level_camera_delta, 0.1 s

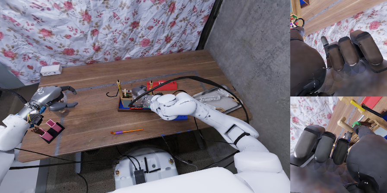R -5 670 478, 24 53 81, 95 3 -31, 6, tips -40 -147 232, -40 -164 235, -20 -140 138, -1 -141 133, 16 -150 128. L -340 579 383, 30 90 32, -28 -24 93, 41, tips -87 137 214, -87 191 219, -43 153 124, -25 150 119, -9 162 112. Camera 878, 0 83 57, 100 0 0

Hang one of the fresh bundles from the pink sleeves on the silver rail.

R501510499499500500494t500500500i500500500m500500500r500500500 L500500500500500500502t500500500i500500500
